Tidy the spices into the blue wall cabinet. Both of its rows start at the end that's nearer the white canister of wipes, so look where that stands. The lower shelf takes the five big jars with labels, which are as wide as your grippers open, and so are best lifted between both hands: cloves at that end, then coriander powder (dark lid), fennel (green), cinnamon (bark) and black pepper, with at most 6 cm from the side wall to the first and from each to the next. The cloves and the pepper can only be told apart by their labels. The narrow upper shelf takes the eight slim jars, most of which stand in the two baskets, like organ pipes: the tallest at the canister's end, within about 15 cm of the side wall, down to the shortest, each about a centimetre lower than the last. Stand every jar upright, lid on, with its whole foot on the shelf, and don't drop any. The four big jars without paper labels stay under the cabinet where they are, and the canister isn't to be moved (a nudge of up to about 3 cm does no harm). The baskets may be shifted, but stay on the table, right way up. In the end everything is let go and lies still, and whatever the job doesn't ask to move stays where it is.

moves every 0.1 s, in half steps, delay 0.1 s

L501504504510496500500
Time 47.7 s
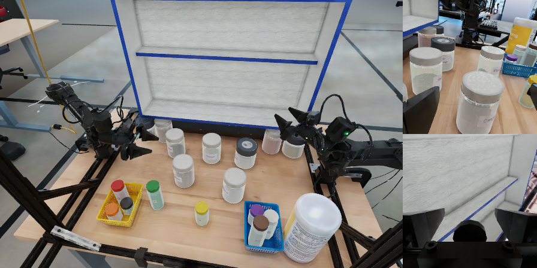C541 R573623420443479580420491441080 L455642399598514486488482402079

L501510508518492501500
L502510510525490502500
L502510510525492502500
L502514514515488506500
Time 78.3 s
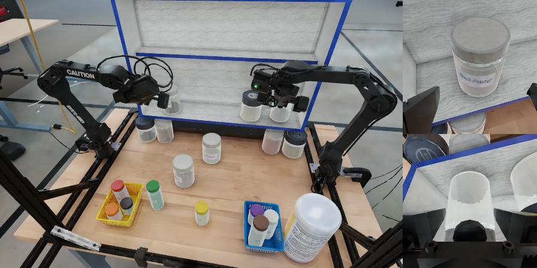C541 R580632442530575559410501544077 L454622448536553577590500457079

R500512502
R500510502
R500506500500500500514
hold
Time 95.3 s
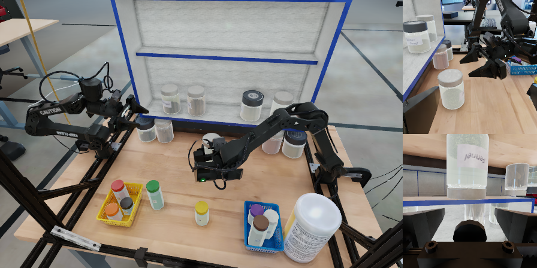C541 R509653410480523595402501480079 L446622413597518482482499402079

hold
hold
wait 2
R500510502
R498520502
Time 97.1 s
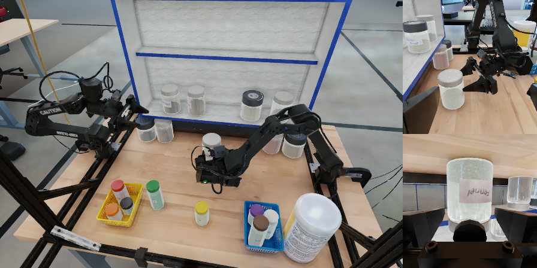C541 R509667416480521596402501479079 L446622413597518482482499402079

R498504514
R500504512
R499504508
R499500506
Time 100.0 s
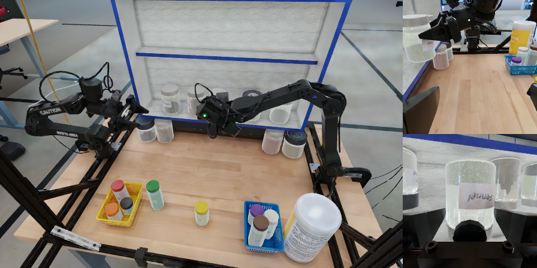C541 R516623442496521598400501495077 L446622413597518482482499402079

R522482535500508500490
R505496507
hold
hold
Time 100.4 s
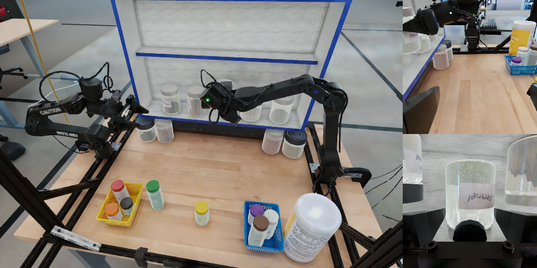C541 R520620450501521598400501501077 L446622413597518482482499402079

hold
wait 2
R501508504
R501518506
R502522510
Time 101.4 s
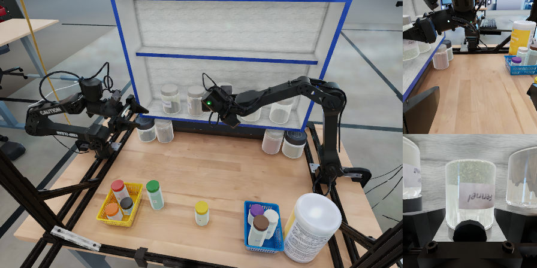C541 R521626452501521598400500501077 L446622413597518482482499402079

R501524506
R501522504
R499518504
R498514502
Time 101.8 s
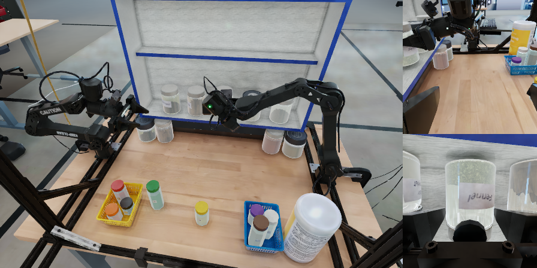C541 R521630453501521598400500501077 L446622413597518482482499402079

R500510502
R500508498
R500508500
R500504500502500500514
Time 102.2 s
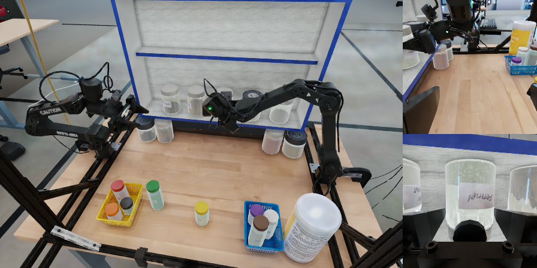C541 R521632453501521598400501501077 L446622413597518482482499402079

hold
hold
hold
hold
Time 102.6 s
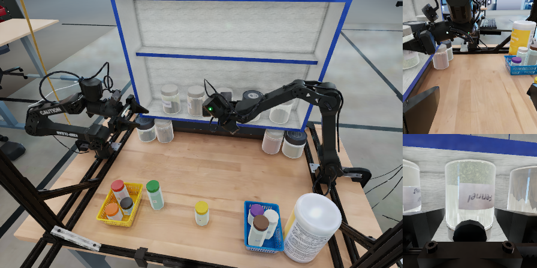C541 R521632453501521598400501501079 L446621413597518482482499402079

hold
R500490490
R501480482
R499462468500496500500
R500452460500494502500
R498446452498482502500
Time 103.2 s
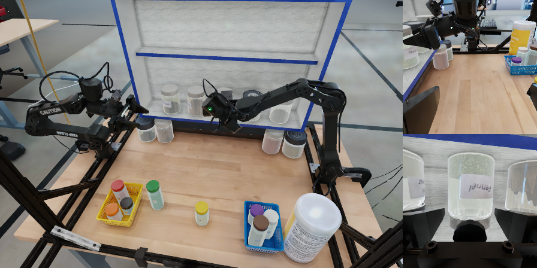C541 R521628449500521598400502500079 L446621413597518482482499402079

R498442450500472502500
R498440448500466500500
R498440446500466498500
R499464468500480502500
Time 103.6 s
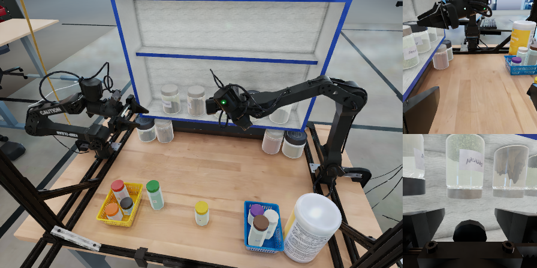C541 R521616439482521596402501481079 L446622413597518482482499402079

R498488488500492500500
hold
hold
hold
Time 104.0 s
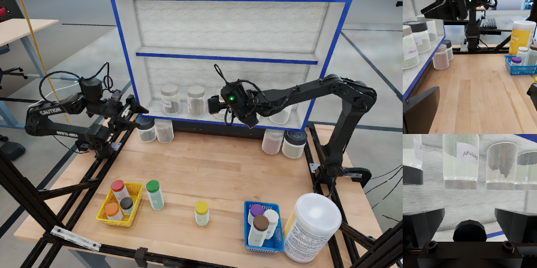C541 R521613436476521595403502475079 L446622413597518482482499402079

hold
R493500491498496500500
R472510462495482495500
R449524421488464486500
R434538377480446477500
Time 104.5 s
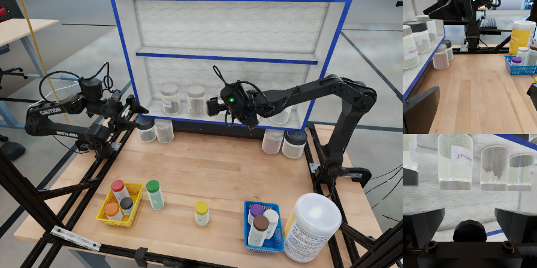C541 R517614431469524592405502468079 L446622413597518482482499402079

R433550334473432470500
R448560300468426465500
R479564275467422459500
R517570258466420451500
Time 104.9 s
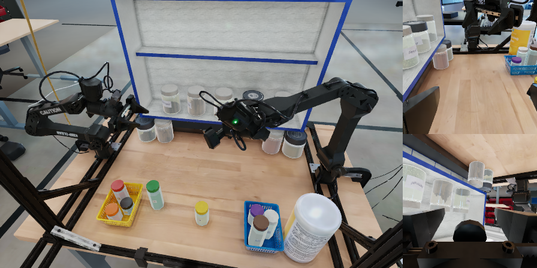C541 R507625396441550563431510428079 L446622413597518482482499402079

R556564266469424446500
R591556281471430444500
R618544309475438445500
R627534344482446448500
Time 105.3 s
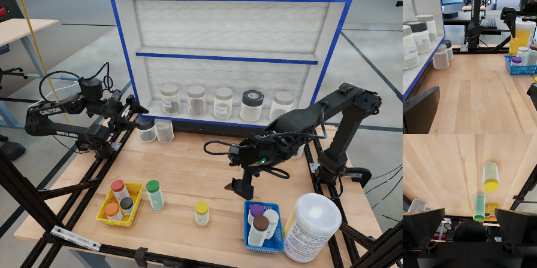C541 R521636351445582519479508403079 L446622413597518482482499402079

R621524382487458457500
R597514420491470467500
R560506456495482479500
R526502484499492492500
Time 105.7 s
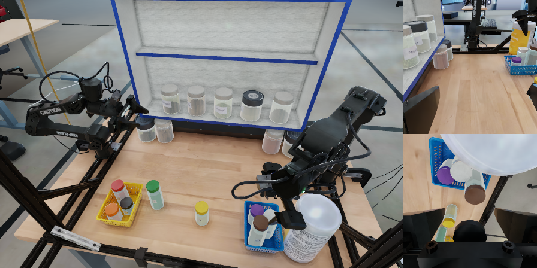C541 R542640329468595499506501400079 L446622413597518482482499402079

R506502497
hold
hold
hold
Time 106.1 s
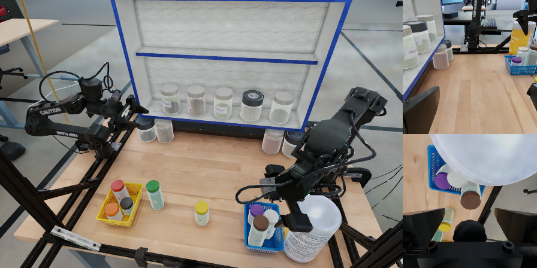C541 R544640328469595498508501400079 L446622413597518482482499402079

hold
R498510498500500498483
R493520497500500498483
R491524497500500500489
R493524497
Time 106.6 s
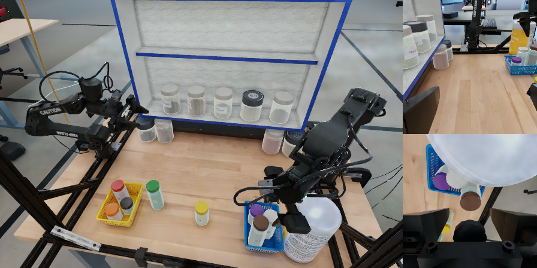C541 R543643328470595498507500400064 L446622413597518482482499402079

R493524497
R492524499
R492524499
R491524497
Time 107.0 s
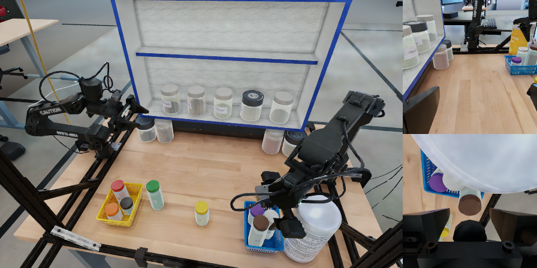C541 R542647328470595498507500400063 L446622413597518482482499402079

R491526497
R491524497
R492524499
R492524499
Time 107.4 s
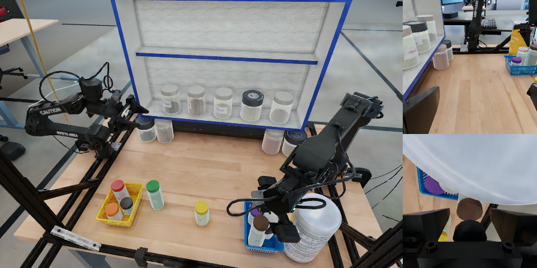C541 R540652327470595498507501400063 L446622413597518482482499402079

R492522499
R494518499
R496512499
R498510500
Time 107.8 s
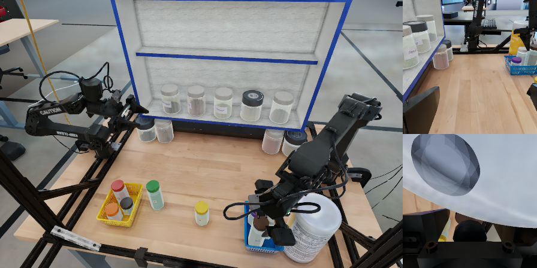C541 R539656327470595498507500400063 L446622413597518482482499402079

R498508500
R498508500
R498504498500500500464
R500502500500500500464
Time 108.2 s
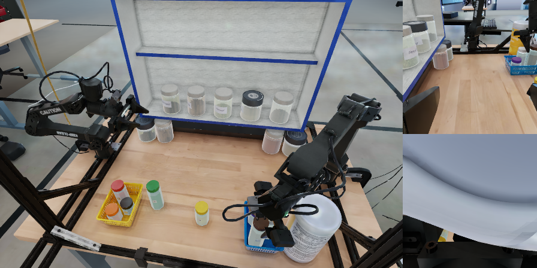C541 R538658327470595498507501400058 L446622413597518482482499402079

R500500500500500500476
R500500500500500500481
R500500500500500500481
R500500500500500500481
R500478500
R502458500
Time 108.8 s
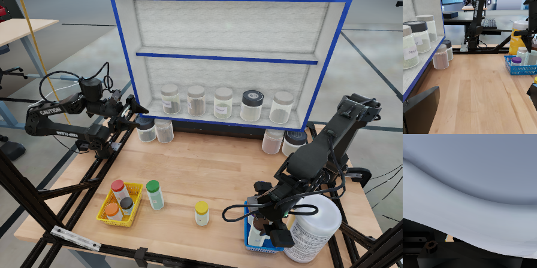C541 R538658327470595498507501400047 L446622413597518482482499402079

R500428500
R502408502
R502392502
R503390504
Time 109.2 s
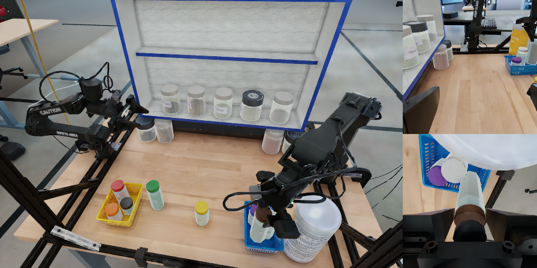C541 R538643327470595498507501400047 L446622413597518482482499402079

R502388502
R505390503
R500432502
R503476504
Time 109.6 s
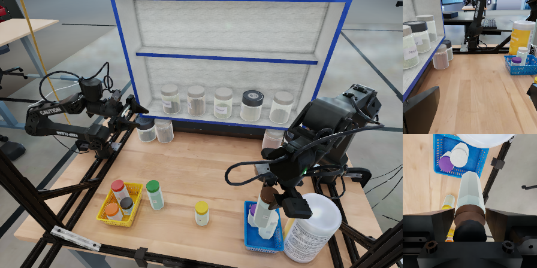C541 R539622327470595498507500400047 L446622413597518482482499402079

R500502500
hold
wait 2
R495502507500504500490
R488508526500512500490
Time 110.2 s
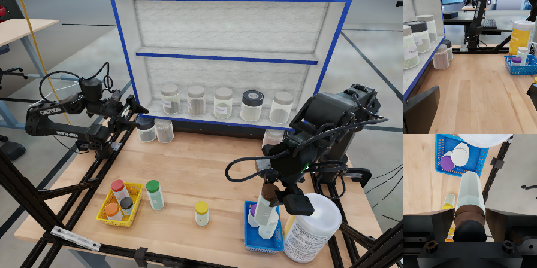C541 R538621328470595498507501400047 L446622413597518482482499402079

R479518558500524500490
R471528588500534500490
R471536612500544500490
R478546631500552498490
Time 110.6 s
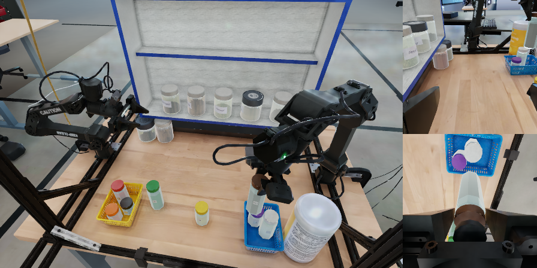C541 R534625341470595504490501401047 L446622413597518482482499402079

R491554647500558498490
R504560653500560500490
R522564654500562500490
R537564646498562500490
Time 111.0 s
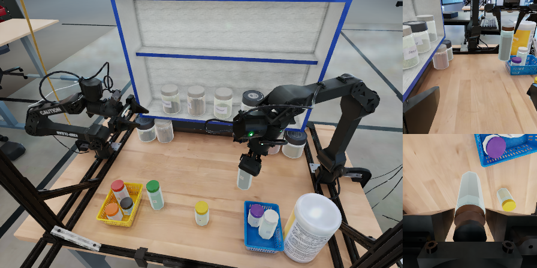C541 R533635370474595515452501413047 L446622413597518482482499402079

R551566634500560500490
R559562618500554500490
R564558597500548500490
R558548576500540500490
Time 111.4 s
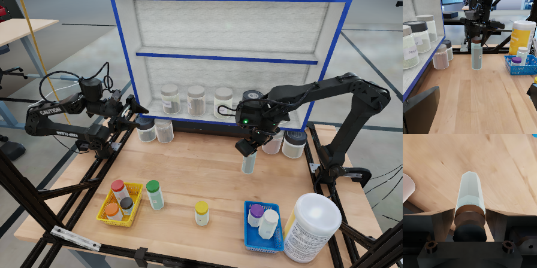C541 R543648395482595524421501438047 L446622413597518482482499402079

R547536551500530500490
R529520532500518500490
R510508513500508500490
hold
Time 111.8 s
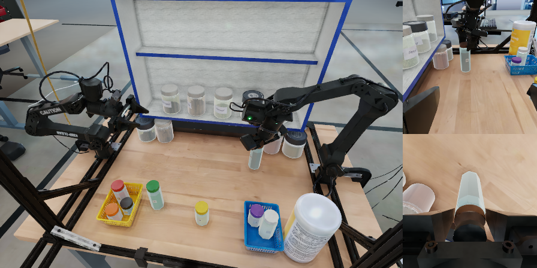C541 R551654405487595527411501454047 L446622413597518482482499402079

hold
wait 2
R500510500
R500520500
R502522500
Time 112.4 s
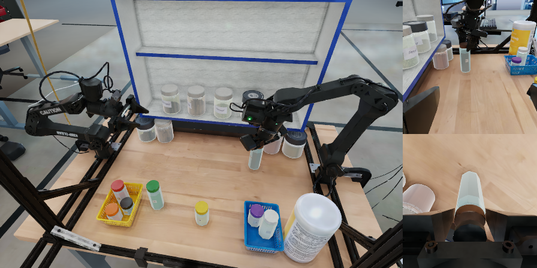C541 R551655405487595527411501454047 L446622413597518482482499402079

R500518500
R500514500
R500512500
R500508500
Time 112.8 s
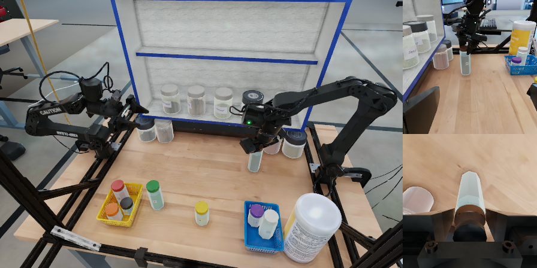C541 R551658405487595527411501454047 L446622413597518482482499402079

R500508500
R502506500500500500514
R500502500500500500512
R502502500500500500510
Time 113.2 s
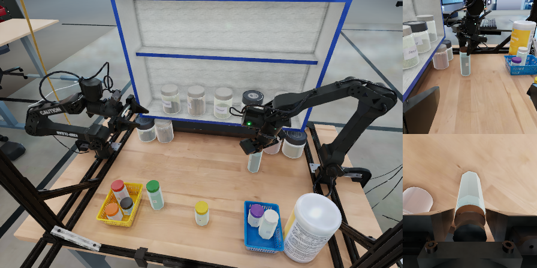C541 R551659405486595527411501454052 L446622413597518482482499402079

hold
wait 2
R500508500513500506500
R498514502527500514500
R496516503533502519500
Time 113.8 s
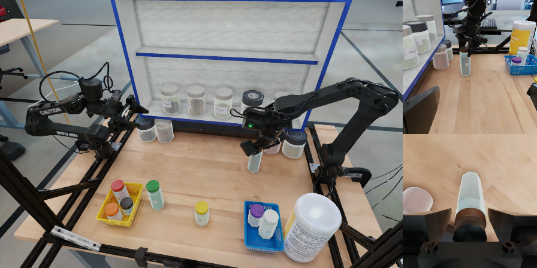C541 R551660405484593532411501453058 L446622413597518482482499402079

R496514503535502519500
R498516502533502519500
R499516504533500519500
R501516504533500517500
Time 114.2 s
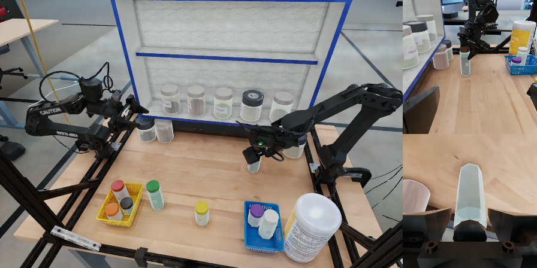C541 R551664405473580553411501454058 L446622413597518482482499402079

R501514504535502517500
R500516500535502517500
R500516500535502519500
R500516502533502519500
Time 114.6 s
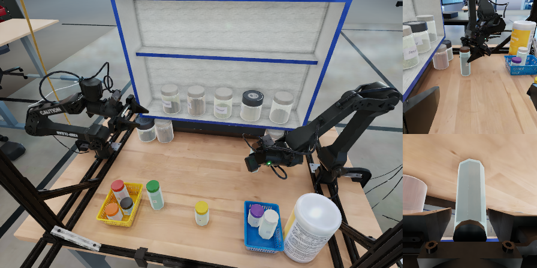C541 R550667406464561571411501454058 L446621413597518482482499402079

R500514502533502519500
R500514502533500517500
R500514500535500517500
R502514502531502515500
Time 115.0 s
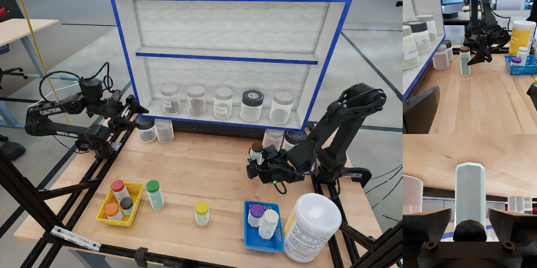C541 R550670406457537582411500454058 L446621413597518482482499402079

R502512500527502514500
R500506500515500508470
R500502500504500501469
R500500502500500500480
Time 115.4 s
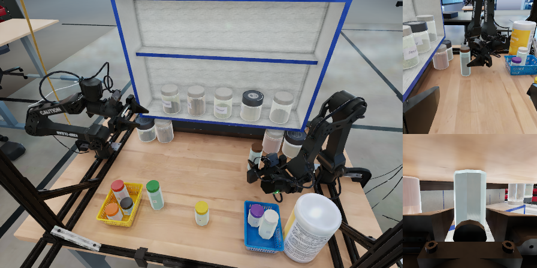C541 R550671406455521587411500454047 L446621413597518482482499402079

R502502502500500500481
R502502500500500498481
R500502500500500498481
R500480500
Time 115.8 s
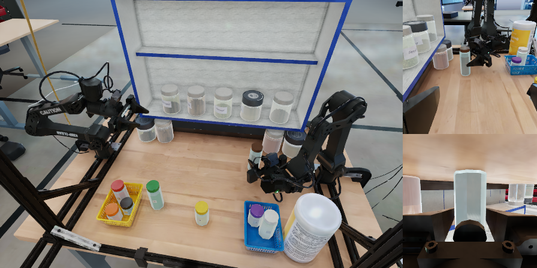C541 R550671407455521587411500454047 L446622413597518482482499402079

R500460500
R503430504
R505408505
R515396520502508500490
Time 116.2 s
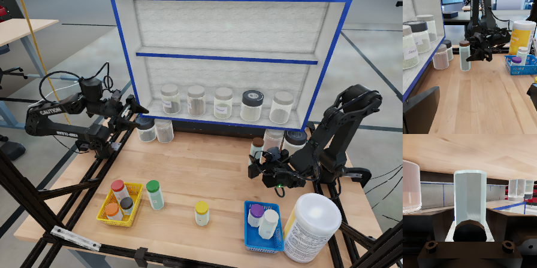C541 R550662407455522587411500454047 L446622413597518482482499402079

R523396531502514500490
R528396538500516502490
R530396538500514502490
R530396538500514502490
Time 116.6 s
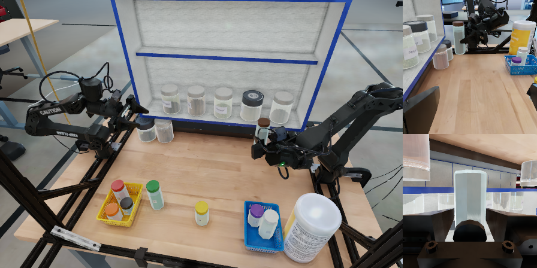C541 R554642412462521590408501461047 L446622413597518482482499402079

R530398536500514500490
R530398536500514500490
R530398536500514502490
R530396538500514502490
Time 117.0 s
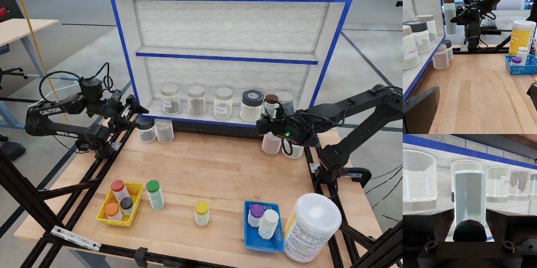C541 R560622420471522593405501470047 L446622413597518482482499402079

R530396538500516502490
R530396536500516502490
R530398536500514502490
R530398536500514500490
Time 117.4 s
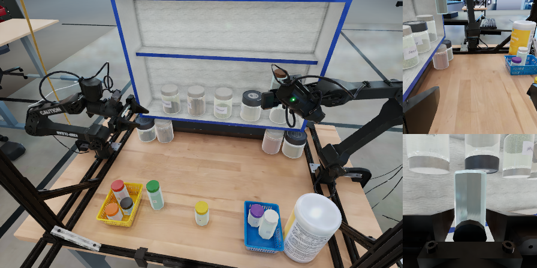C541 R565601427481521596402500480047 L446622413597518482482499402079

R530396536502514498490
R532398534500516502490
R530398536500514500490
R530398536500514500490
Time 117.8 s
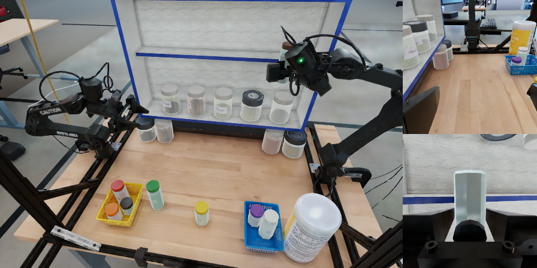C541 R570581434490521597401500490047 L446622413597518482482499402079

R530396534502514502490
R519438519502510500490
R507478507
hold
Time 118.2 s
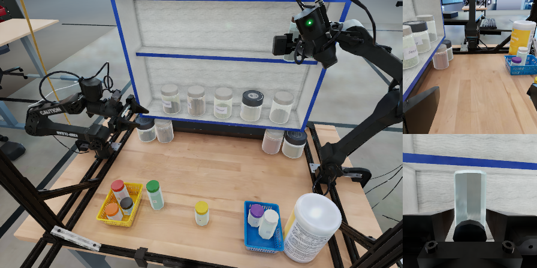C541 R575566440497521598400501497047 L446622413597518482482499402079

hold
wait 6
R502502510500504500490
R505500519500508502490
R506500525500510502490
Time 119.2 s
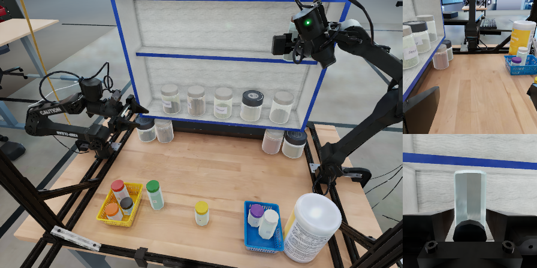C541 R575566441499521598400500499047 L446621413597518482482499402079

R504502526500508500490
R506502525500508498490
R506502523500508498490
R506502523500510500490
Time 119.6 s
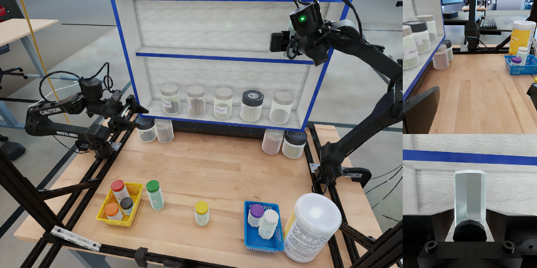C541 R576566447505521598400500505047 L446621413597518482482499402079

R506500523500510502490
R506500525500510500490
R506498525500510500490
R504502526500508500490
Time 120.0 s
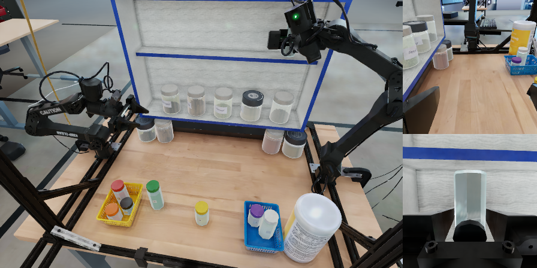C541 R577566452512521597401500513047 L446621413597518482482499402079

R506502525500508500490
R504504524500506500490
R505506521500506500490
R502510516
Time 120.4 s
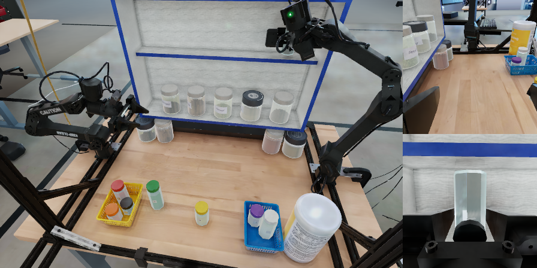C541 R578567457517521596402500518047 L446621413597518482482499402079

R502514512
R499516508
R501510504
R500508500
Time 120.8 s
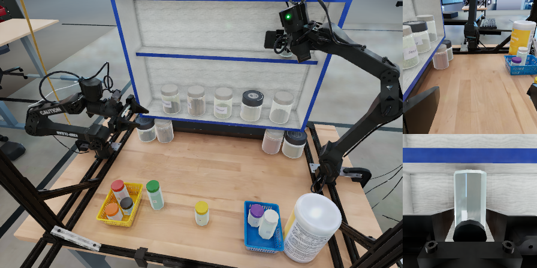C541 R578569459518521596402500519047 L446622413597518482482499402079

R500506500
R500506500500500500514
R500504500500500498512
R500502500498500498510
